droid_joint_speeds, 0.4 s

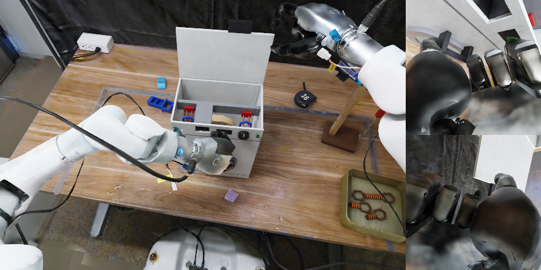R joints -31 -47 -5 -128 -18 -12 36, 585 -99 469, 32 68 -65, -88 -4 -47, 35, tips 2 -135 244, 3 -178 244, 13 -140 144, 30 -147 140, 45 -146 123. L joints 26 50 37 -137 78 -58 -28, 429 12 193, 69 2 -72, 2 -100 -1, 56, tips -46 127 241, -47 194 241, -17 145 148, 0 152 138, 18 158 127. Camera 38 -11 887, 54 7 -84, 14 -99 0

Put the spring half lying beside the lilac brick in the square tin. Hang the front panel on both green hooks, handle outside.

[0.26, 0.09, -0.24, 0.11, -0.08, -0.09, 0.01, 0.60, 0.000, 0.000, 0.000, 0.000, 0.000, 0.000, 0.000, 0.000, 0.000, 0.000, 0.000, 0.000, 0.000, 0.000, 0.000, 0.00, 0.00, 0.00, 0.00, 0.00, 0.00, 0.00, 0.58, 0.000, 0.000, 0.000, 0.000, 0.000, 0.000, 0.000, 0.000, 0.000, 0.000, 0.000, 0.000, 0.000, 0.000, 0.000]
